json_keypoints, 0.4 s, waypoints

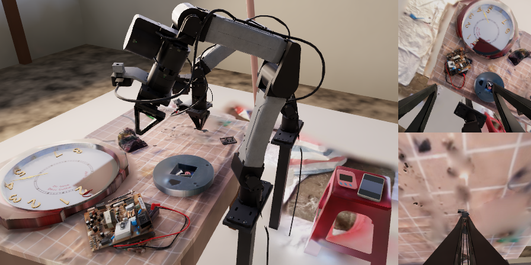R 321 -86 13, 0 0 -100, -8 -100 0, 7. L 222 394 296, 41 20 -89, 47 -88 2, 98. Camera -200 939 644, 39 -77 -50, -89 -45 -1
{"right": {"points": [320.8, -85.9, 133.0, 322.0, -72.4, 13.0, 319.8, -99.6, 13.0]}, "left": {"points": [172.9, 370.1, 403.0, 249.9, 342.4, 297.1, 194.2, 446.6, 295.3]}}

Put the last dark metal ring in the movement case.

{"right": {"points": [320.8, -85.2, 168.2, 320.6, -72.8, 48.2, 318.6, -96.8, 48.1]}, "left": {"points": [172.9, 370.1, 402.9, 249.9, 342.3, 297.1, 194.3, 446.6, 295.3]}}
